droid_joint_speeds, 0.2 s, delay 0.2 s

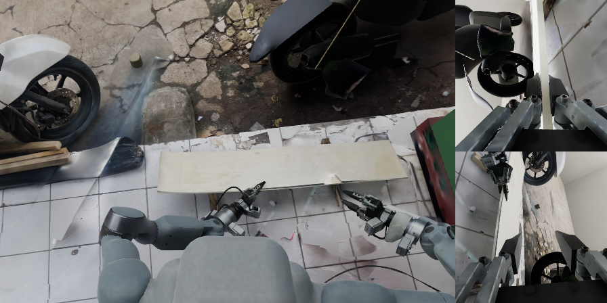R joints 22 -2 -115 86 -40 43 47, 314 -368 302, 53 77 -37, 48 8 87, 45. L joints 30 -69 79 -68 13 17 -42, 401 -117 103, 69 -67 -26, -36 -1 -93, 7. Camera 59 6 1502, 32 1 -95, 2 -100 -1

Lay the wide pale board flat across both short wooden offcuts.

[0.00, 0.00, 0.00, 0.00, 0.00, 0.00, 0.00, 0.56, 0.20, -0.14, -0.09, 0.11, -0.07, 0.23, -0.13, 1.00]
